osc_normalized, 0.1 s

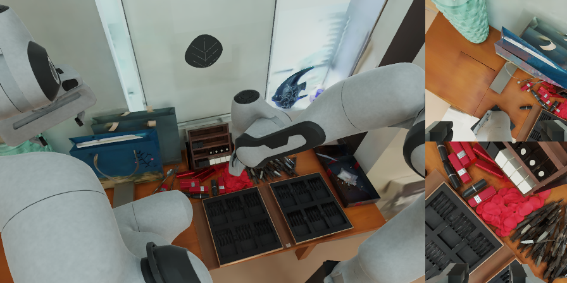R 317 49 195, -1 -8 -100, 92 -38 2, 34. L 152 506 484, 3 0 -100, 74 -67 2, 78. Camera -259 118 965, 65 5 -76, 8 -100 0

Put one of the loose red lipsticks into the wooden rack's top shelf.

[-0.019, 0.084, -0.035, -0.006, 0.007, 0.062, 0.12, -0.043, 0.052, 0.024, 0.001, -0.004, 0.074, -1.00]
